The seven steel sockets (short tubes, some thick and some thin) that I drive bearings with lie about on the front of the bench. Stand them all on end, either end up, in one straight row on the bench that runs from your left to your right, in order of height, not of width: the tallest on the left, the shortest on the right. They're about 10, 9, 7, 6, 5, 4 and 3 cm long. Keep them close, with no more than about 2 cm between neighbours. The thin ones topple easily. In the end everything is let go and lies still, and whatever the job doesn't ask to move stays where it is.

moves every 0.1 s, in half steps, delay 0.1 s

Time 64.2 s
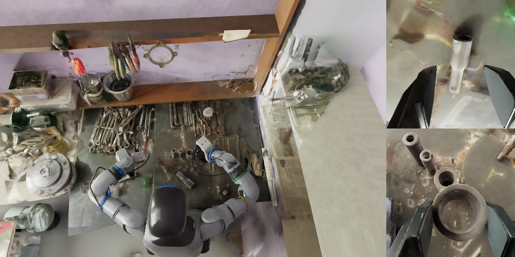C560 R515754362451574546570502571045e560721308 L433770343498600494551496414047e419718308

R522508519508504503490 L501496508498506514500e516476516
R518508518508504501490 L500498500497504512500
R514510518508504501490 L500502498495504511500
R510508517508502503490 L502498504499506512500
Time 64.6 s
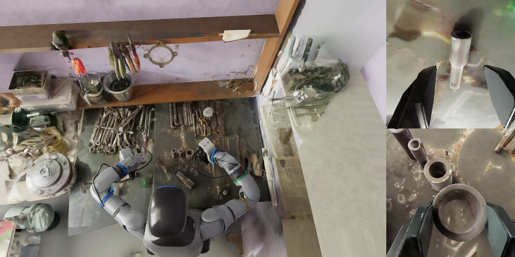C560 R518759363451573547571502571045e561722307 L432770342490599490548496413047e421716311

R506508517506502503490 L503496508501506512500
R506504517506502503490e498518500 L503492510501506510500
R504504517506502503490e496518502 L503492510501506508500e515480512
R504498517508504503490 L503492512503506508500e515478512
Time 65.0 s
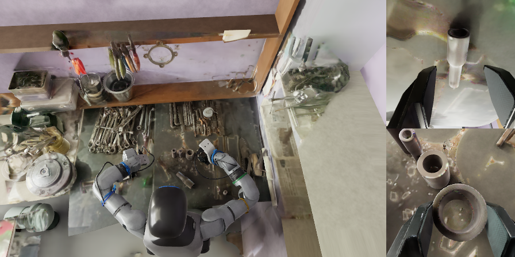C560 R518764364450574546570503571045e561725307 L432771341483598487546496411047e423716313

R506492521510504501490 L503494506499504506500
R502492518510504503490 L502498504499502506500
R502494518508504503490 L503494508501502506500
R502498514506502503490 L505492511504504504500
